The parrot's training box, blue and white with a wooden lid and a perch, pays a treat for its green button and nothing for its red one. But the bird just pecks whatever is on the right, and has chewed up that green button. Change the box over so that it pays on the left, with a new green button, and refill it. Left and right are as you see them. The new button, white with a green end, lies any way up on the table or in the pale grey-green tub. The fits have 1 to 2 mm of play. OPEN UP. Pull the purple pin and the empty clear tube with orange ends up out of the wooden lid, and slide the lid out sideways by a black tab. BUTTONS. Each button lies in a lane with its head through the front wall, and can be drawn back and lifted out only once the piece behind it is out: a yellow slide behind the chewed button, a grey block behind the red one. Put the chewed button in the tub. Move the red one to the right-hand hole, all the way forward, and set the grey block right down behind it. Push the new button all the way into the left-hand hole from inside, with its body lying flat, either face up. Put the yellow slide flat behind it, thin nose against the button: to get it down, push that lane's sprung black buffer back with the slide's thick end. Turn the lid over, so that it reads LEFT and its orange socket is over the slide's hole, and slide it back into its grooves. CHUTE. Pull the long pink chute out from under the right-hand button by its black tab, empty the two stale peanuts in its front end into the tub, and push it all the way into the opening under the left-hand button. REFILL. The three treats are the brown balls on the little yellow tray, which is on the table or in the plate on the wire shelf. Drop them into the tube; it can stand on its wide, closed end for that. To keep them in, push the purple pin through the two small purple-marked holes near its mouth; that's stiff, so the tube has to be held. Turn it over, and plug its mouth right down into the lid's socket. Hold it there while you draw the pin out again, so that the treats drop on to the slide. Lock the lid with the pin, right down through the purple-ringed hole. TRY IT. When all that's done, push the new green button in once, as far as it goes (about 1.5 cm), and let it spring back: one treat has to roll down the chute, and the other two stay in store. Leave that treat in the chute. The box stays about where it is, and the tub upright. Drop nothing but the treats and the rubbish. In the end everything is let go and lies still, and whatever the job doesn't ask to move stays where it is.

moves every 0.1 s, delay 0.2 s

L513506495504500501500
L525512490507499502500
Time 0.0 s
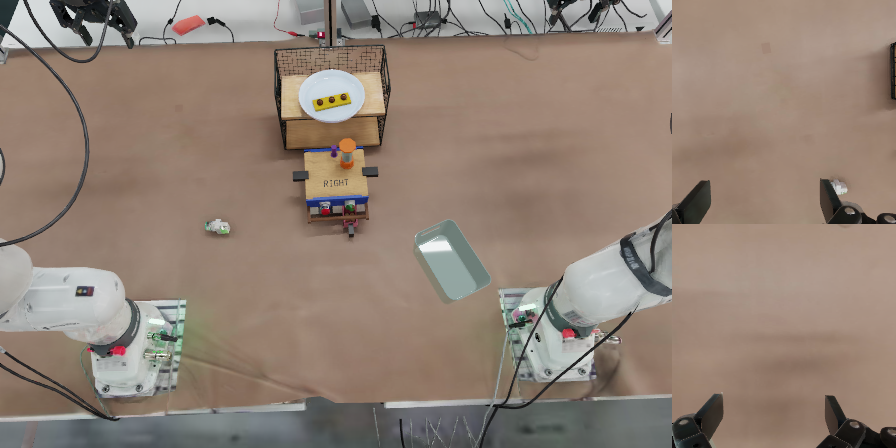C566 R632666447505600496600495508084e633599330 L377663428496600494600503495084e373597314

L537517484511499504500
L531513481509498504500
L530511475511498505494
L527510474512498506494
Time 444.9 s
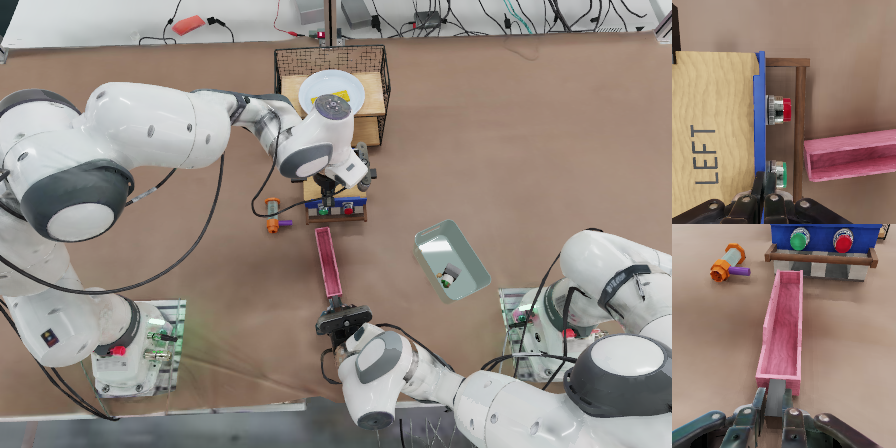C566 R499761311482562577597500523015e592636246 L492739373494600496509497400000e411610321

R500501514 L499508500
R500501513 L499508500
R500501511 L499508500
R501501511 L499508500
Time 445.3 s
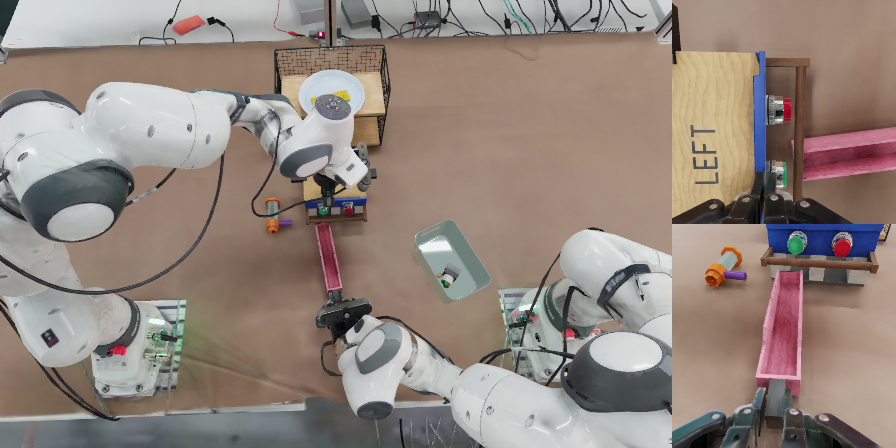C566 R499761315482562577597500523015e591636246 L492739373494600496509497400000e411610321

R501501511 L499508500
R501500511 L499508500
R500500508 L499508500
R500500506 L499508500
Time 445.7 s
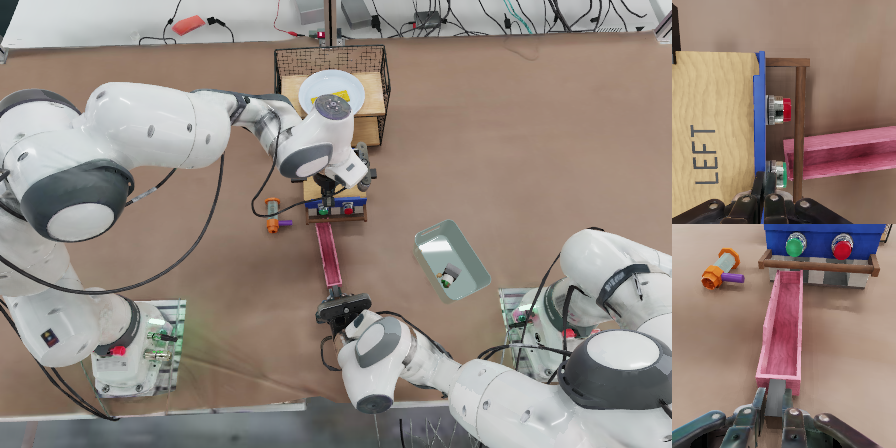C566 R498761318482562577597500523015e590636247 L492739373494600496509497400000e411610321

R500500503 L499508500
R500501503 L499508500
R500501502 L499508500
R500501502 L499508500
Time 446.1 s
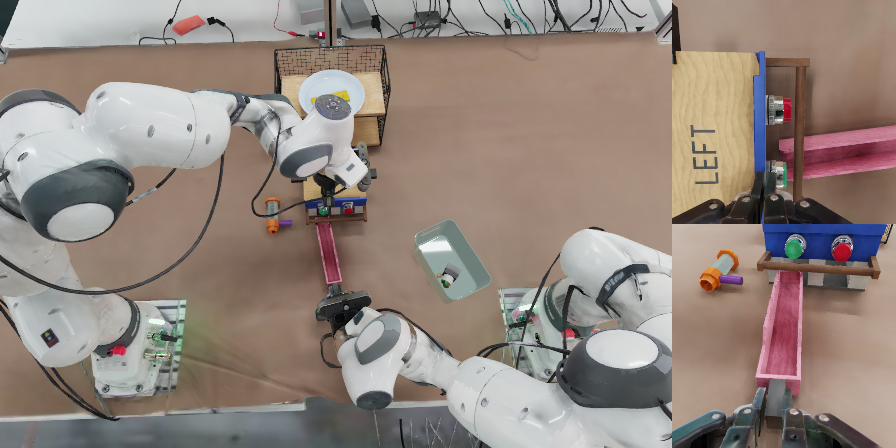C566 R498761319482562577597500523015e590636247 L492739373494600496509497400000e411610321

R501500502 L499508500
R501500502 L499508500
L499508500
L499508500
L499508500
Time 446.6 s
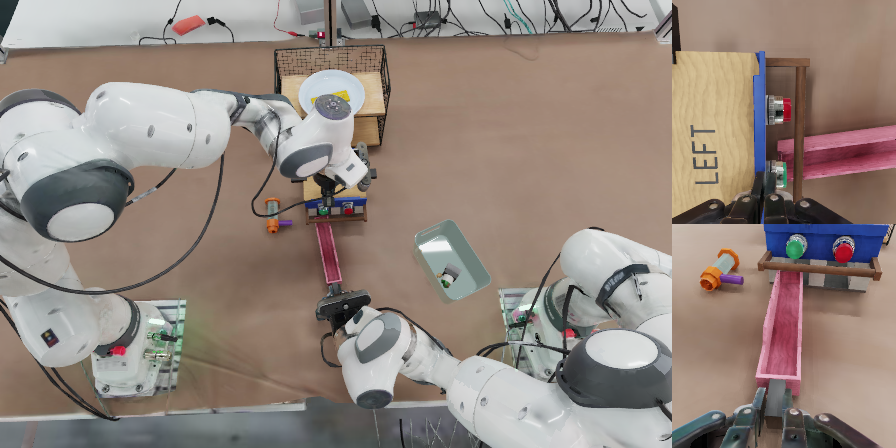C566 R498761320482562576597499524015e589636247 L492739373494600496508497400000e411610321

L499508500
L499508500
R499500501503501500490 L499508500
R499501503506501499490 L499508500
R499501505509501498490 L499508500
R497500505511501498490 L499508500
R496499501509500499490 L499508500
R495499498507500499490 L499508500
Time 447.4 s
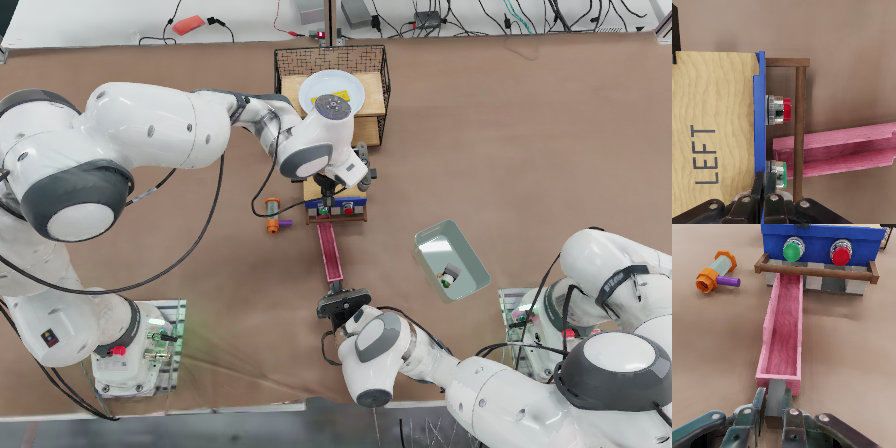C566 R499762322483560578597497523015e589638246 L492739373494600496508497400000e411610321

R496498497505500500490 L499508500
R496496497504501500490 L499508500
R496497497503501501490 L499508500
R497497497503501501490 L499508500
